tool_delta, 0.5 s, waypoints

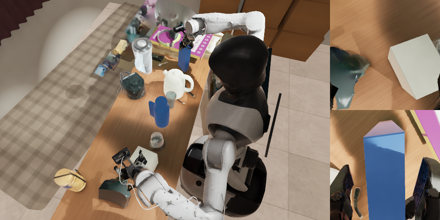R 134 961 1076, -18 94 29, 84 0 53, 75. L -171 887 251, -52 61 60, 76 0 66, 120. Camera 1165, 0 86 51, 100 0 0

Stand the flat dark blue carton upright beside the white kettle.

R500500501500500500447
